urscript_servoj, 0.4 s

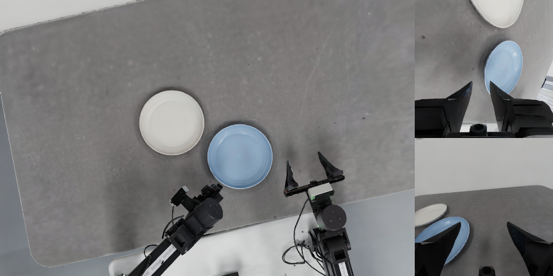R joints -1 0 1 -11 -7 6, 242 -294 127, 97 7 -23, 4 -99 -11, 91. L joints -61 91 53 -19 -10 -95, 218 -19 70, 41 -37 -83, 49 -68 55, 33. Camera 284 -30 1311, 7 -1 -100, -23 -97 0
servoj([-0.0214, -0.0084, 0.0182, -0.1885, -0.1149, 0.1049]) # right
rq_move(0) # right
servoj([-1.0639, 1.5887, 0.9336, -0.3281, -0.1792, -1.6500]) # left
rq_move(163) # left

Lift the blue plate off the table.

servoj([-1.0301, 1.6476, 0.9638, -0.3006, -0.0874, -1.6777]) # left
rq_move(167) # left
